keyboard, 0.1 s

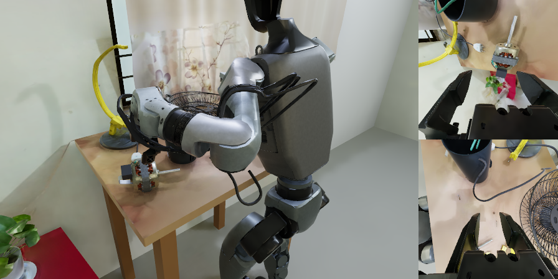R 59 348 849, -56 78 -28, -41 3 91, 34. L -155 322 566, -25 82 52, 32 57 -75, 81. Camera 461, 0 47 88, 100 0 0

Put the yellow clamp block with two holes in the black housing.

R> d11 f7 w7 e3
